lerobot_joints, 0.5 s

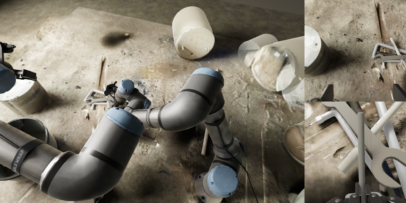R joints -33 -124 -102 -21 91 -2, 489 223 40, 20 34 -92, 86 -51 0, 9. L joints -24 -66 -102 -89 64 63, 375 534 435, 48 1 -88, 0 -100 -2, 88. Camera -124 4 996, 56 -2 -83, -1 -100 1
{"right_j1.pos": -32.7, "right_j2.pos": -123.7, "right_j3.pos": -102.3, "right_j4.pos": -20.5, "right_j5.pos": 90.7, "right_j6.pos": -1.8, "right_grip.pos": 10, "left_j1.pos": -23.8, "left_j2.pos": -66.2, "left_j3.pos": -102.1, "left_j4.pos": -88.6, "left_j5.pos": 64.4, "left_j6.pos": 63.2, "left_grip.pos": 100}

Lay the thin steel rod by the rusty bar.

{"right_j1.pos": -32.6, "right_j2.pos": -122.7, "right_j3.pos": -102.0, "right_j4.pos": -21.7, "right_j5.pos": 90.7, "right_j6.pos": -1.8, "right_grip.pos": 0, "left_j1.pos": -23.8, "left_j2.pos": -66.2, "left_j3.pos": -102.1, "left_j4.pos": -88.6, "left_j5.pos": 64.4, "left_j6.pos": 63.2, "left_grip.pos": 100}
